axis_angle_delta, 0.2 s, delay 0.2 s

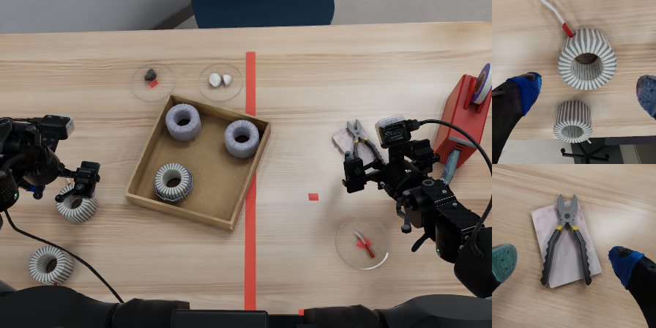R 371 -208 57, 73 22 -64, 29 -96 0, 80. L 282 328 78, 1 1 -100, -11 -99 -1, 83. Camera -1 -11 865, 39 3 -92, 2 -100 -3

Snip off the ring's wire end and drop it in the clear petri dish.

right rotation: 0.34 0.61 -0.71 0.1; gripper: 8.0
left position: -0.2 0.0 -0.1; rotation: -0.23 0.94 0.25 0.3; gripper: 8.3
